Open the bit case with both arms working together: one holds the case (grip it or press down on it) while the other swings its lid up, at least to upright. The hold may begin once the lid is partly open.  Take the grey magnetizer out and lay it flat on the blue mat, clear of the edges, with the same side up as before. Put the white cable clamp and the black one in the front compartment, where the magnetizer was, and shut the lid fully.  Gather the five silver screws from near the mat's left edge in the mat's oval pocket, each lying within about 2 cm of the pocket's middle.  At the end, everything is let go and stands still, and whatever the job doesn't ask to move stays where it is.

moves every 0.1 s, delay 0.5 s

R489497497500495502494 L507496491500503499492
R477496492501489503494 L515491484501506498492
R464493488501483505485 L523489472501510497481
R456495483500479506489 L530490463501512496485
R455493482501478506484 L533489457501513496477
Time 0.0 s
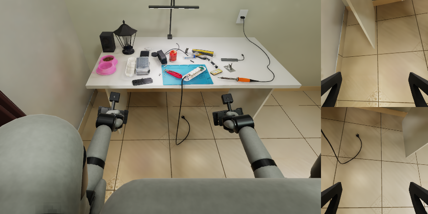C546 R585653383513567574598479502089e575599266 L444651386487565575598521499089e453599267

R456492484502478506489 L534490455500514495485
R455493483501478506483 L535488456501514495477
R454492482501478507489 L533487457501514496484
R454490483501478507484 L529486459501513496478
R455491483501478506489 L528485462502513496486
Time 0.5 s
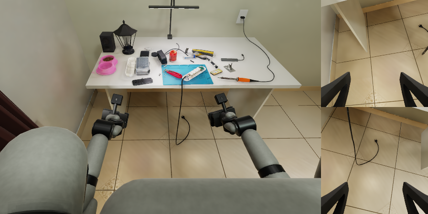C546 R570648380489565576595485526069e580599261 L453644375499562578597518487062e449601254

R454490483501478506484 L525487468502511497485
R455485486503478507489 L521490473501509497492
R455486486503478507484 L517490480501507498492
R456488485501479506489 L514491485502506498500
R464492487501482505488 L511493489502505498500e460473508
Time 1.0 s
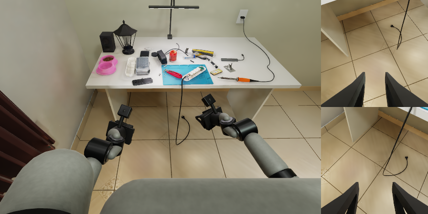C546 R547643373454559566580494560041e587596258 L469637354522560577593511464023e442599235

R468491490502484505493 L506494491501503500500e459470514
R475493492501488503495 L505494494501503501495
R477494492501489503500 L507495495501504500495
R483495495501492502500 L505495498
R486498495501494501500 L504496500
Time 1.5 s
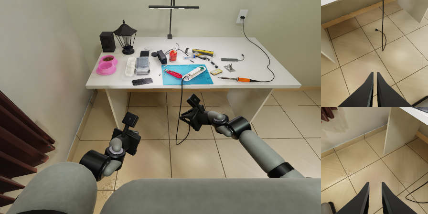C546 R524636366426550545552499586014e589594261 L478633342535557574588507453004e435594226

R487498495501495502495 L503496501
R489499495500495502495 L503496501
R494500497500497500500 L503496502
R496499498 L503496502
R497500498 L502497501
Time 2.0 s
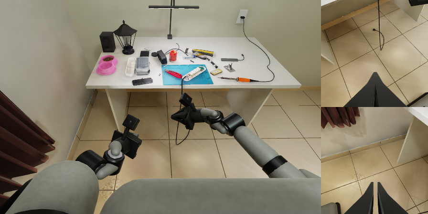C546 R514633363417546532536500593005e588592266 L479632339537557573586508450000e423584231

R497501498 L501498500
R498502497
R498502498
R498501498
hold
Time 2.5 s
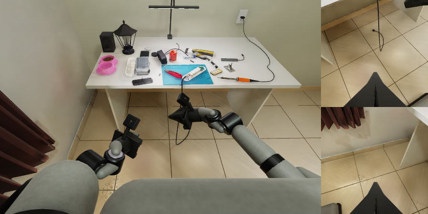C546 R511632363415545528531500595000e587592267 L480632339538557573586508450000e423584231

hold
B505500501
B510500501
B515500501
B518501500
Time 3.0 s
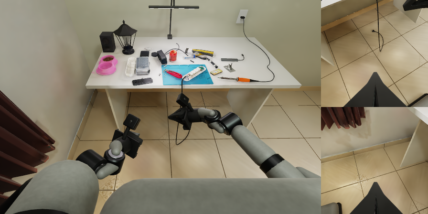C546 R511632362415545528531500595000e587592267 L480631339538556573586508450000e423584232

B519501500
B519501501
B519501501
B519501501
B520501501
B520501500
